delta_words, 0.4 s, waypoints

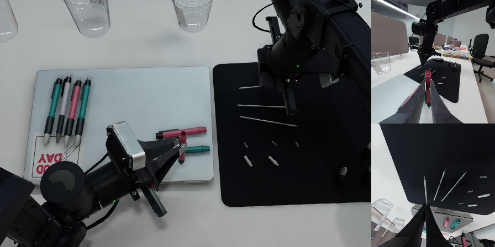R 119 791 464, -25 96 9, 12 12 -99, 2. L -29 741 325, 86 -3 51, 51 -7 -86, 9. Camera 849, -2 90 44, 100 2 0

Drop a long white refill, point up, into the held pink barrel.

R left 33 up 65 near 25 tipaway 35 ccw 40 tipleft 5 close 2 L right 0 close 9
